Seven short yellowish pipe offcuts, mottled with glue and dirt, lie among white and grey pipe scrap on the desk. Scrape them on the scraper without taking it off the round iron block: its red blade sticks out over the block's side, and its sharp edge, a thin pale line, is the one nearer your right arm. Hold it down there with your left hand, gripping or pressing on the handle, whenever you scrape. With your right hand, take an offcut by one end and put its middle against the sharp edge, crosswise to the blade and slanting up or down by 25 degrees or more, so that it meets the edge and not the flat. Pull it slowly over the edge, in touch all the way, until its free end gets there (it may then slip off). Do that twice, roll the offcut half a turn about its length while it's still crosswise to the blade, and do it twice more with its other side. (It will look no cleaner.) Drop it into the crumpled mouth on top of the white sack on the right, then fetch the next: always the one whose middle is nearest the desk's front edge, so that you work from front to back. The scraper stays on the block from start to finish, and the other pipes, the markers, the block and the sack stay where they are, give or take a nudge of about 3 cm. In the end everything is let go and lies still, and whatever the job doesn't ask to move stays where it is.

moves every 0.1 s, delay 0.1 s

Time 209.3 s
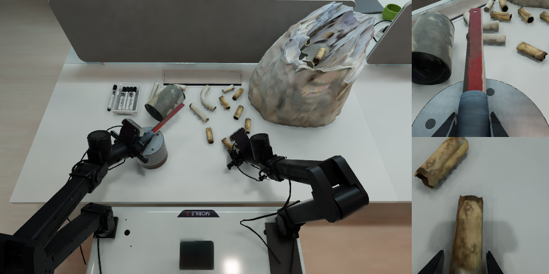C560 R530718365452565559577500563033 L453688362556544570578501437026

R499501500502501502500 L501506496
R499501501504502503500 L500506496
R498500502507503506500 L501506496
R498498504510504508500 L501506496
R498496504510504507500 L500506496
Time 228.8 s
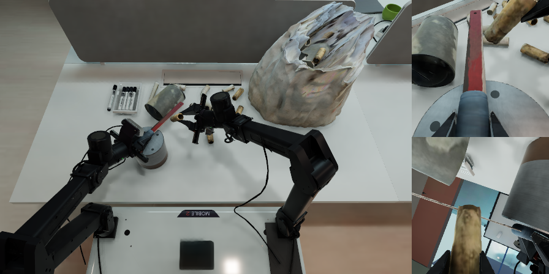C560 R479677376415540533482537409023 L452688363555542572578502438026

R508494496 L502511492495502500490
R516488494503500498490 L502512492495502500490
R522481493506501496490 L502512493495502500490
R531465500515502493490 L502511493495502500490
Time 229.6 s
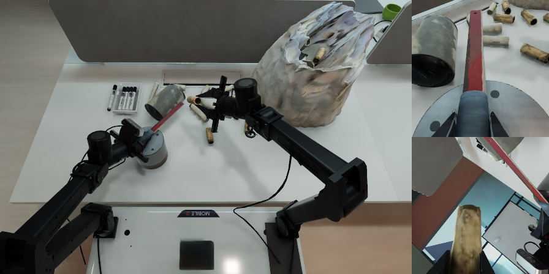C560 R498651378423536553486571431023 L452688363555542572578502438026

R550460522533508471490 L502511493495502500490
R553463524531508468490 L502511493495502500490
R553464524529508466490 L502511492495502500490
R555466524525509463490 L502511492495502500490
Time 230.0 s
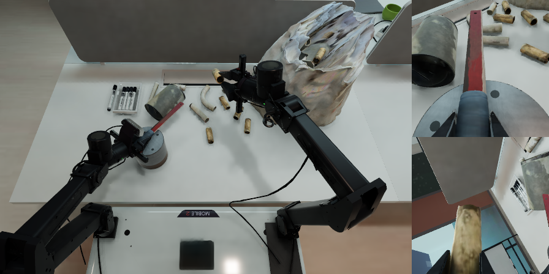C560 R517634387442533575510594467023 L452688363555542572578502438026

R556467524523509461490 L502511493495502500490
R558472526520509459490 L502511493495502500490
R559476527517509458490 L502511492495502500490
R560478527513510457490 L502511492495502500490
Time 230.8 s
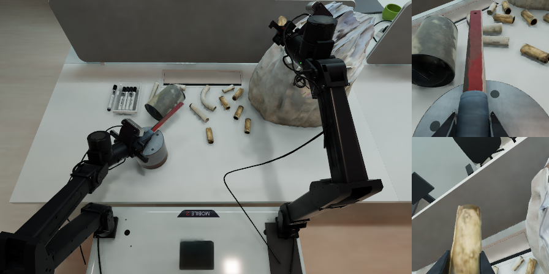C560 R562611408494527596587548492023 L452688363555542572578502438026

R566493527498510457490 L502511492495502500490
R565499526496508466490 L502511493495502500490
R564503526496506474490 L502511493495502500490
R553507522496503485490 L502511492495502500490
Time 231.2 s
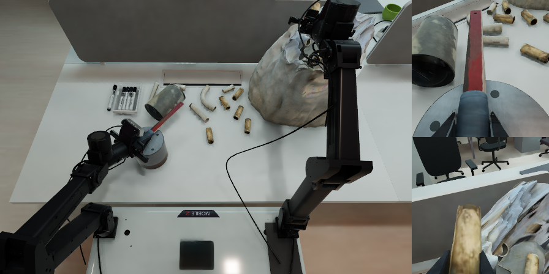C560 R588609419517526595598507481023 L452688363555542572578502438026

R542509518497501493490 L502511492495502500490
R526508512499500497490 L502511493495502500490
R517506507 L502511493495502500490
R507502505 L502511493495502500490
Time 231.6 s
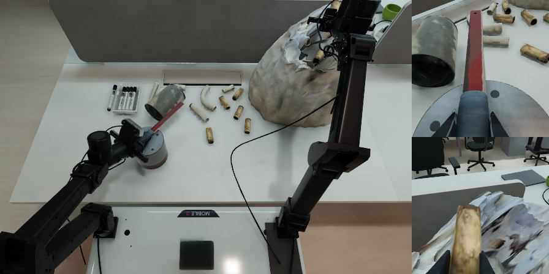C560 R600612424520527594598501480023 L452688363555542572578503438026

R504501503 L502511493495502500490
R502501502 L502511493495502500490
R502501502 L502511492495502500490
R502501502 L502511493495502500490
R503501502 L502511493495502500490
R502500501 L502511493495502500490
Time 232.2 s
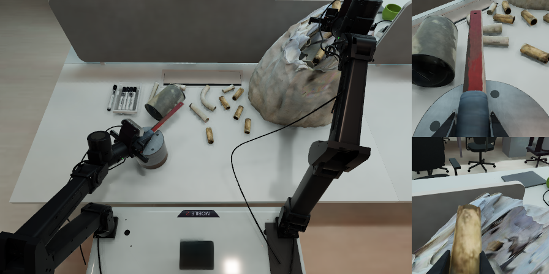C560 R600612424519527594598500480023 L452688363555542572578503438026

L502511493495502500490
L503511493495502500490
L502511493495502500490
L502511493495502500490
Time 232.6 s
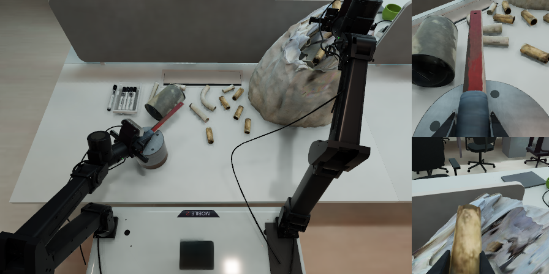C560 R600612424519526595598500480023 L452688363555542572578503438026

L502511492495502500490
L502511493495502500490
R501501500499500500528 L502511493495502500490
R501501500499500500528 L502511493495502500490
R500502500499500500522 L502511493495502500490
R500502500499500501505 L502511493495502500490
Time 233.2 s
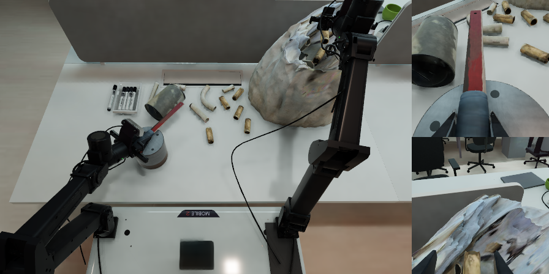C560 R601611424520526594598500480049 L452688363555542572578503438026

L502511493495502500490
L502511493495502500490
L502511493495502500490
R494499497 L502511493495502500490
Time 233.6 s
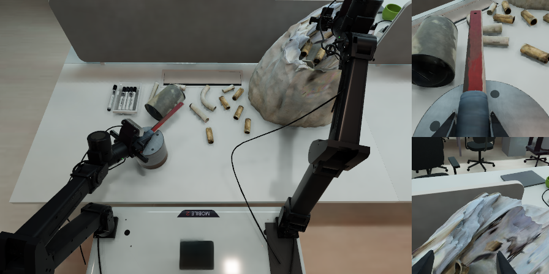C560 R601612424520527594598500480049 L452688363555542572578503438026

R488499493500499500500 L502511493495502500490
R472498484499498500500 L502511492495502500490
R460494476499497500500 L502511493495502500490
R449497468499496501500 L502511493495502500490
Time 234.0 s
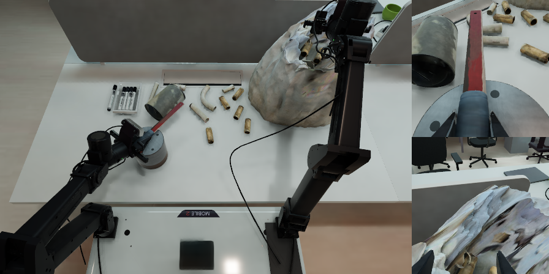C560 R591612419517529594599499483049 L452688363555542572578503438026

R444503464498496501500 L502511492495502500490
R442509463497497501500 L502511493495502500490
R443512463496497501500 L502511493494502500490
R446519463496497501500 L502511493495502500490
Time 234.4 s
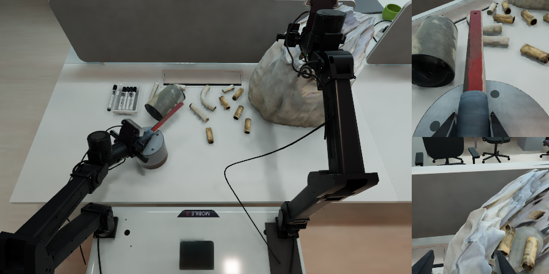C560 R567614405510532594600499490049 L452688363556542572578502438026

R447524464496498501500 L502511492495502500490
R449528465496498501500 L502511493495502500490
R451531466497498501500 L502512493495502500490
R454536468497498501500 L502511493495502500490
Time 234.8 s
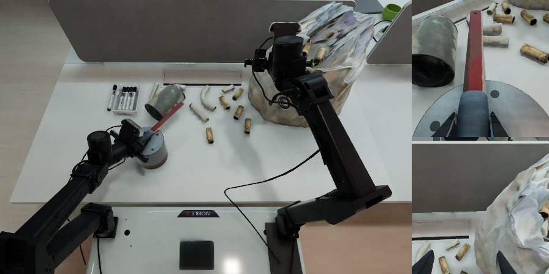C560 R546626390504539592600498497049 L452688363556542572578502438026

R456538470498498501500 L502511493495502500490
R459543473498498502500 L502511493495502500490
R461546475498498502500 L502511493495502500490
R464550478498498502500 L503511492495502500490
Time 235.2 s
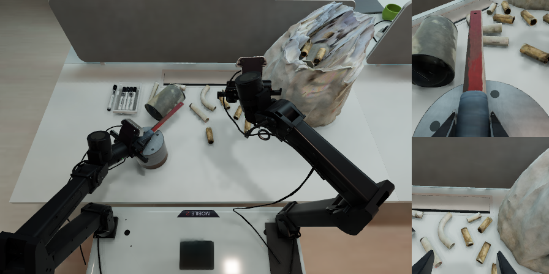C560 R528644378498543590600497504049 L452688363556542572578502438026

R467553480498498502500 L502511493495502500490
R471556484498498502500 L502511493495502500490
R474559488498498502500 L503511492495502500490
R478562492499497502505 L502511493495502500490
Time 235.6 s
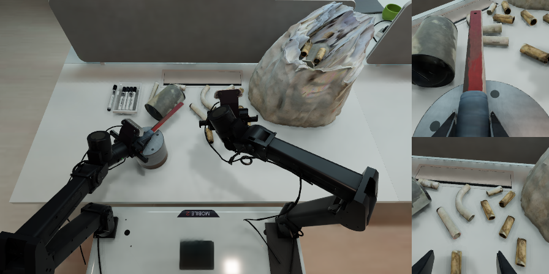C560 R516667370493548587599497510049 L452688363556542572578502438026

R481563495499497502505 L502511493495502500490
R485560499499498502500 L502511492495502500490
R487558501499498503500 L502511493495502500490
R491547502500499503500 L502511493495502500490
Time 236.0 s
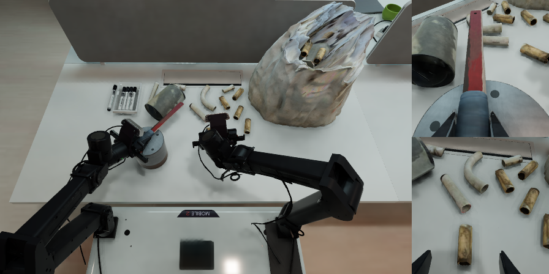C560 R511693369491551585599496513054 L452688363556542572578503438026

R493537503501499503500 L502511493495502500490
R495522504502500503500 L502511493494502500490
R498514503 L502511493495502500490
R499505502 L502511492495502500490
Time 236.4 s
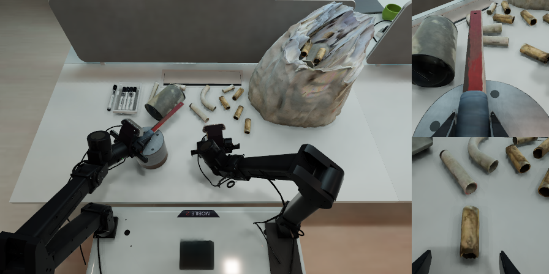C560 R509704369489550586599499514054 L452688363556542571578502438026

R500502501 L502511493495502500490
L502511493495502500490
L502511492495502500490
L502511493495502500490
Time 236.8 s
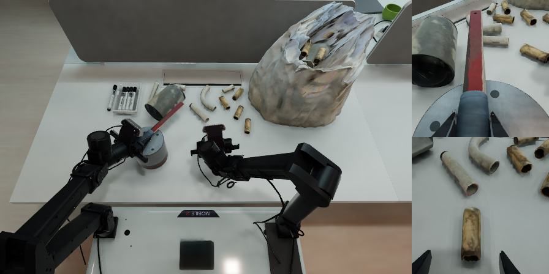C560 R509705370489550586599499513054 L452688363556542571578502438026

L502511493495502500490
L502511492495502500490
L502511493495502500490
L502511493495502500490
L502511492495502500490
L502511493495502500490
L502511493495502500490
L502511493495502500490
R500503501 L502511492495502500490
R499506503 L502511493495502500490
R499513508500499500500 L502511493495502500490
R498518512 L502511493495502500490
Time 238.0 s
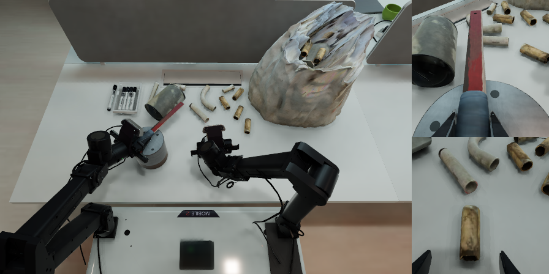C560 R509708371489550586599499514054 L452688363556542571578502438026

R497519513500498500490 L502511493495502500490
R496518512501498501490 L502511493495502500490
R496514511501498501492 L502511493495502500490
R497512509 L502511493495502500490
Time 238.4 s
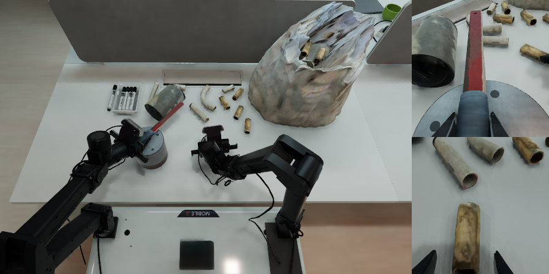C560 R509717376488551585599498515043 L452688363556542571578502438026

R497506507 L502511492495502500490
R497503505 L502511492495502500490
R498499503501500501460 L502511493495502500490
R498499501500500501460 L502511493495502500490
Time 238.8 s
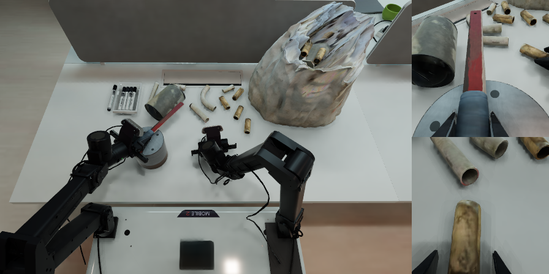C560 R509718377487551585599498516028 L452688363556542571578502438026

R498498501500500501473 L502511492495502500490
R499499501500500501478 L502511493495502500490
R499499501500500500478 L502511493495502500490
R499499501500500500478 L502511493495502500490
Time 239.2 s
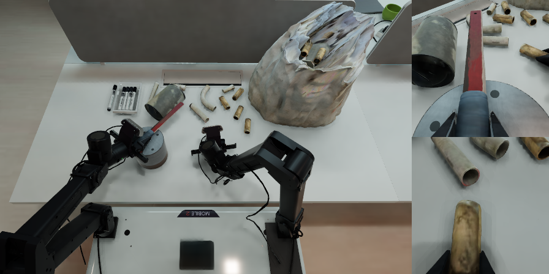C560 R508718377487551585599499516023 L452688363556542571578502438026

L502511493495502500490
L502511493495502500490
L502511493495502500490
L502511492495502500490
L502511493495502500490
L502511493495502500490
L502511493495502500490
L502511493495502500490
L502511493495502500490
L502511493495502500490
L502511492495502500490
L503511492495502500490
L502511493495502500490
R500494500 L502511493494501500490
R500489500 L502511493494502500490
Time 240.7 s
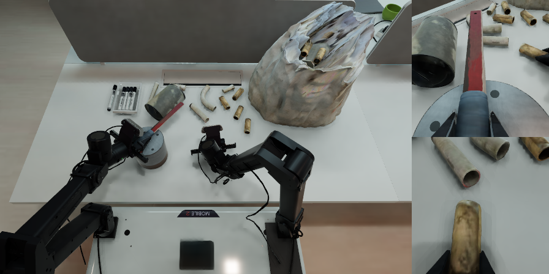C560 R508718377487551585599498516023 L452688363556542572578502438026

R494476500498497496490 L502512493495501500490
R489467500496493493490 L502511493495501500490
R477464498492484484490 L502511493495501500490
R469467495488477477490 L502511493494502500490
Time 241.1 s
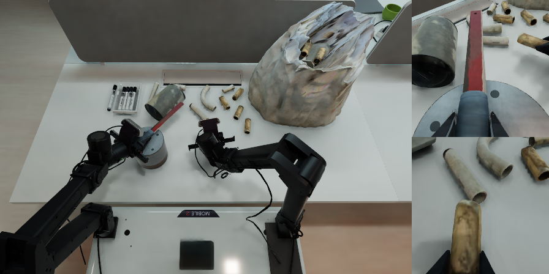C560 R503706379484555582597492524023 L452688363556542572578503438026

R463474492484468470490 L502511493494502500490
R461480491482463467490 L502511492494502500490
R465489492483461467490 L502511492495501500490
R469494492485462470490 L502512492495502500490
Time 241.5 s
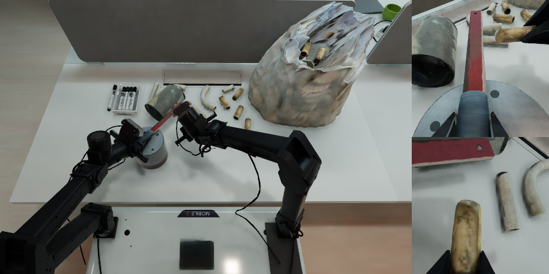C560 R487694378477576561570469564023 L452688363556542572578503438026

R478495496488470477490 L502512493494502500490
R484495499491477484490 L503511493494502500490
R491497500495487490490 L502511493494502500490
R496498501497494495490 L502512493495501500490
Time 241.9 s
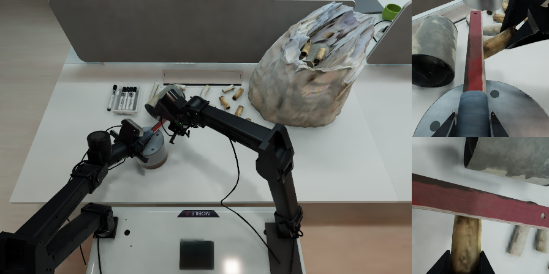C560 R478692379478586546539465585023 L452688363556542571578502438026

R499499499498498498490 L502511493495501500490
L502511493495501500490
L502511493494502500490
L502511493494502500490
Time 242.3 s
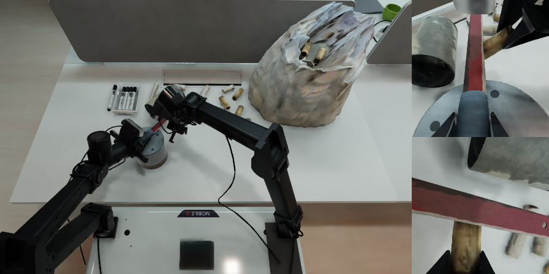C560 R478692379479587544538465586023 L452688363556542572578503438026

L502511493494502500490
L502511492495502500490
L502511493495501500490
L502512493495501500490
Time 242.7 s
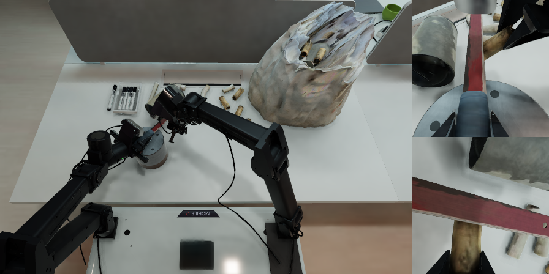C560 R478692379479587544537466586023 L452688363556542572578503438026

L502511493495501500490
L502511493494502500490
L502511493494502500490
L502511493494502500490
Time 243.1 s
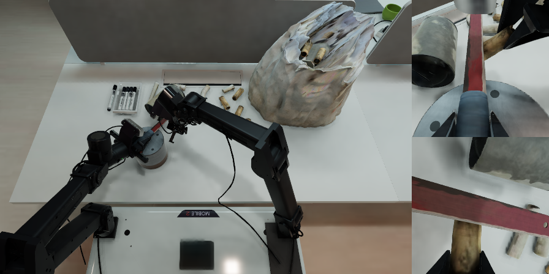C560 R478692379479587544537466586023 L452688363556542571578503438026

L502512493495502500490
L502512492495501500490
R498498502 L502511493495501500490
R496496504 L502511493494501500490
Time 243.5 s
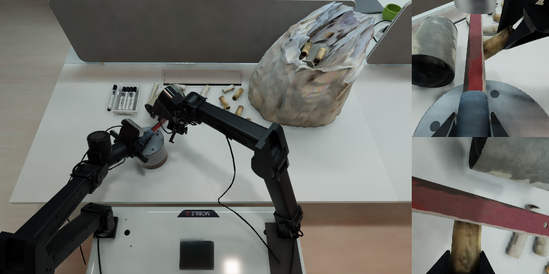C560 R478691379479587544537466586023 L452688363556542572578503438026

R494495505 L502511493494502500490
R494495505 L502512493494502500490
R496497503 L502511493494502500490
R497498502 L502511493495502500490
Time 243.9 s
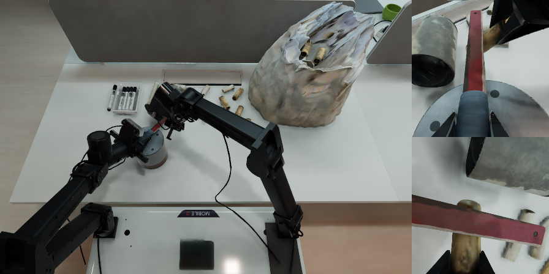C560 R476690380480588543537466586023 L452688363556542571578502438026

R498496501 L502511492495502500490
R500495499 L502511493495502500490
R502492497 L502511493495502500490
R504490496 L502511493495502500490
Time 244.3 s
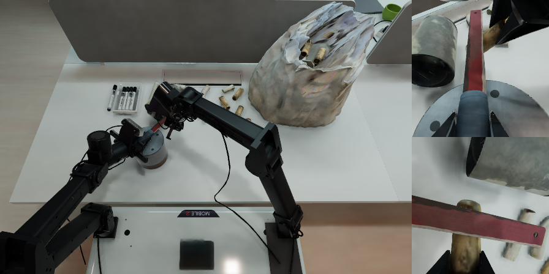C560 R476689380480588543537466587023 L452688363556542571578502438026

R506488495 L503511493495502500490
R506488495 L502511493495501500490
R506487495 L502511493495501500490
R506487495 L502511493495501500490
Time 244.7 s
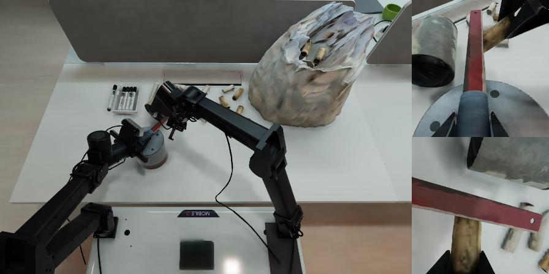C560 R479687378480588542537467587023 L452688363556542572578503438026

R506487495 L502511493495502500490
R506486496 L502511493494502500490
R505487496 L502511492494502500490
R505487496 L502512492495502500490
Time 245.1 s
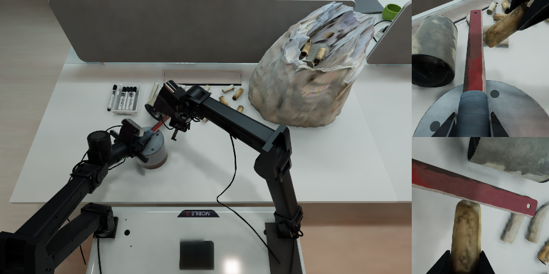C560 R482683376480588542537467587023 L452688363556543571578503438026

R507494495 L502511493495502500490
R509505493 L502511493495502500490
R508511494 L502511493495501500490
R506511496 L502511493495502500490
